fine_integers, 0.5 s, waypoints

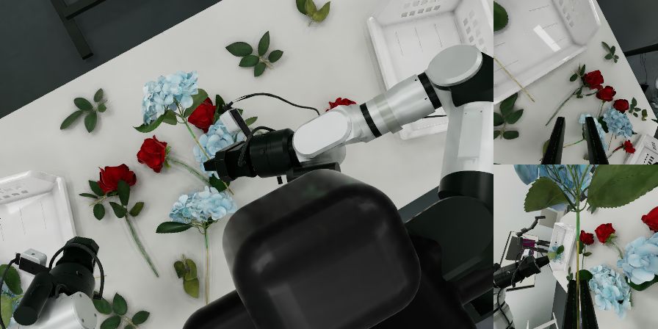R 312 19 237, 35 80 -48, 16 -56 -81, 3. L 276 334 213, 47 -11 -87, 64 -64 43, 27. Camera 143 25 1175, 14 -8 -99, -46 -89 0
31179,1913,23712,-21100,263,-4778,251,27618,33379,21265,25340,11332,5687,2676

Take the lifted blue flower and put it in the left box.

31182,1891,23695,-21097,267,-4765,0,29953,19520,24928,23399,6089,6000,2824
